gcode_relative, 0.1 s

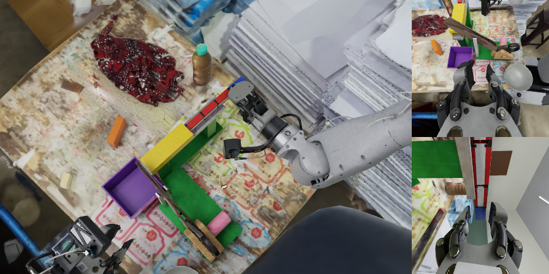R 476 -289 131, 100 8 0, 0 0 100, 42. L 364 107 176, 11 -84 -53, -99 -13 -1, 24. Camera 205 23 998, 25 -21 -95, -64 -77 0

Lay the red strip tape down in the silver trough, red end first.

T1 G91 G1 X-1.6 Y-0.1 Z-0.1 A0.0 B0.0 C0.0 S42.3
T2 G91 G1 X0.0 Y0.0 Z0.0 A0.0 B0.0 C0.0 S25.0
